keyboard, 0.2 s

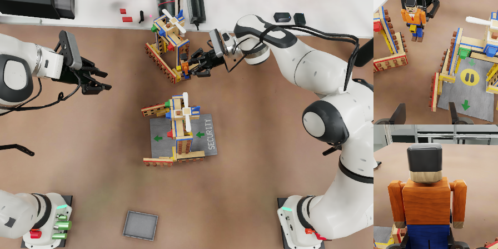R 39 895 599, -89 41 -20, -21 1 98, 42. L -252 724 430, 63 75 21, 36 -4 -93, 54. Camera 1117, 4 93 35, 100 -4 0

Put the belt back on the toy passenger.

R> d49 f30 w18 e3 j2 x39 L> x1
